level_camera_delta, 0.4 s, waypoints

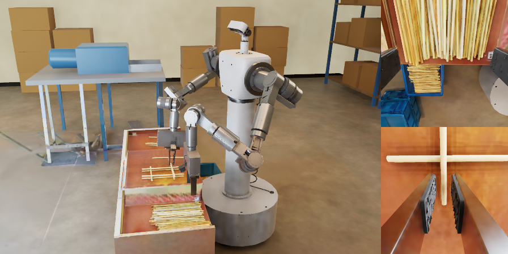R -102 825 1711, -8 99 -14, -99 -10 -13, 15. L 5 760 1340, 0 100 0, -16 0 99, 94. Camera 922, 0 34 94, 100 0 0

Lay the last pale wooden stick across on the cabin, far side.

R519479550499543492498 L500500500500500501499
